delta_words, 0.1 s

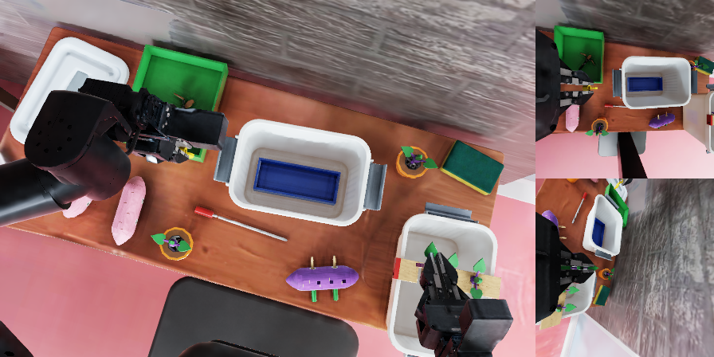R 251 804 7, 0 55 83, 100 3 -2, 6. L -146 854 199, 23 97 -6, -22 -1 -98, 12. Camera 1049, 0 99 17, 100 0 0

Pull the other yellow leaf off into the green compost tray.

R right 9 down 1 near 11 tipnear 2 cw 9 tipright 1 close 6 L left 11 down 33 away 46 tipaway 2 cw 1 tipleft 4 close 12
